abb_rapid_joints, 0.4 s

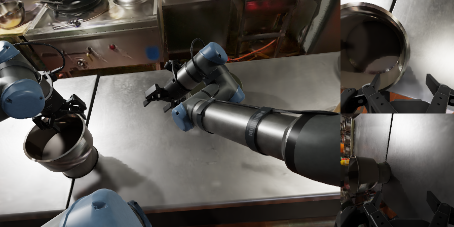R joints -49 -110 -102 -27 125 33, 493 153 215, -7 71 -70, 27 -67 -70, 88. L joints -50 -72 -114 -83 84 9, 381 413 266, 9 -7 -99, 49 -86 10, 88. Camera -18 -7 827, 61 12 -78, 7 -99 -10
T_ROB_R: MoveAbsJ [-49.1,-110.0,-102.1,-27.2,125.5,33.2], vmax, fine, tool0;
T_ROB_R: g_MoveTo 87.6;
T_ROB_L: MoveAbsJ [-50.4,-71.7,-113.7,-83.0,84.3,9.0], vmax, fine, tool0;
T_ROB_L: g_MoveTo 87.6;

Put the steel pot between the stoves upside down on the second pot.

T_ROB_R: MoveAbsJ [-47.0,-111.7,-103.2,-18.5,125.9,35.0], vmax, fine, tool0;
T_ROB_L: MoveAbsJ [-45.0,-70.0,-114.6,-83.9,83.1,12.8], vmax, fine, tool0;
